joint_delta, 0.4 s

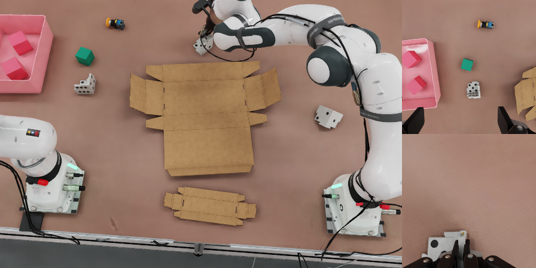R joints 31 59 13 -72 -10 153 -4, 638 32 51, 27 30 -91, 75 -66 0, 9. L joints -2 -7 -2 -94 2 86 -2, 506 512 505, 0 2 -100, -3 -100 -2, 89. Camera -302 3 1166, 39 1 -92, 7 -100 2

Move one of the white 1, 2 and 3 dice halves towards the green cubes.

R462415527415502488464491
